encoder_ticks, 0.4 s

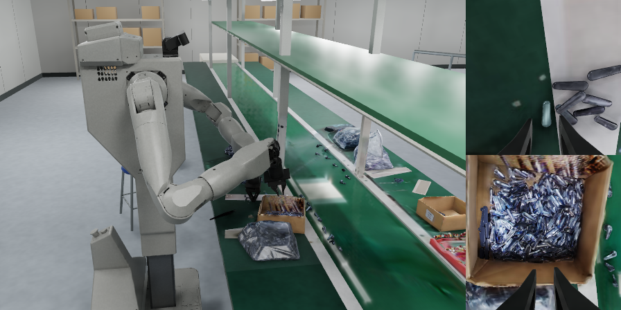R joints -11 -45 20 114 39 -42 85, 512 -251 152, 25 16 -95, 96 -20 22, 16. L joints 56 28 -93 -97 -42 -33 79, 447 -15 16, 2 8 -100, 30 95 8, 24. Camera 111 -1745 875, 13 93 -34, 99 -14 0
1928,1538,2270,3345,2492,1572,3010,16,2686,2361,994,946,1571,1678,2941,24

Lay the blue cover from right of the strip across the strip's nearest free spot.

1928,1538,2270,3345,2492,1572,3010,15,2671,2362,1017,944,1565,1671,2960,24
